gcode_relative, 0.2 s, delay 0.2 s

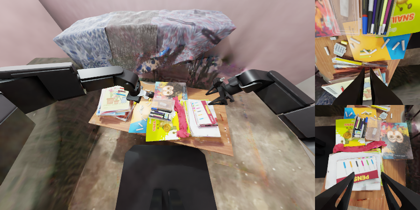R 497 -239 167, 3 58 -81, 100 -6 0, 63. L 517 168 118, 2 4 -100, -99 17 -1, 12. Base. Camera 217 23 572, 51 4 -86, 2 -100 -4

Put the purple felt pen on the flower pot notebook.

T1 G91 G1 X0.0 Y0.0 Z0.0 A0.0 B0.0 C0.0 S62.7
T2 G91 G1 X-20.5 Y-31.1 Z-9.0 A-1.1 B0.5 C-1.4 S12.0
